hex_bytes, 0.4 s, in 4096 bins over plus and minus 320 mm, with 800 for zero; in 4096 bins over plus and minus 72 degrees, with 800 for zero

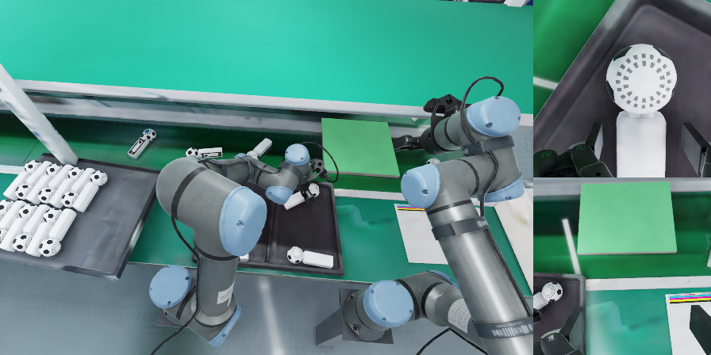R 438 621 534, 3 88 48, 100 1 -8, 87. L 170 988 601, 20 97 11, 45 1 -89, 68. Camera 1039, 2 82 57, 100 -2 0

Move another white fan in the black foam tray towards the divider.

8008008008008008000157F9801811800800800389
